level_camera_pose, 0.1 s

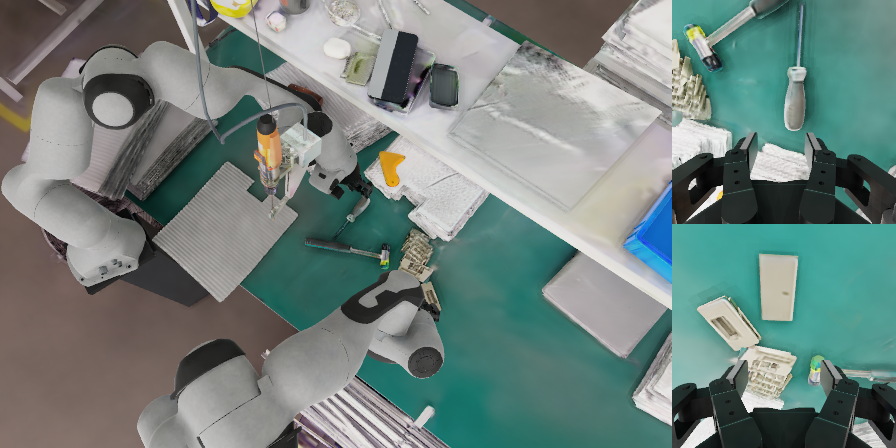R 187 1256 162, 4 88 48, -99 -1 10, 63. L 64 1251 464, 33 94 -11, -74 33 59, 43. Camera 1369, 0 96 28, 100 0 0
R547814290504588548401499510063 L516813366533594489426533559043

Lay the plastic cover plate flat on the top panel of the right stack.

R547815287505588547401500512063 L516817367529595491425529560043
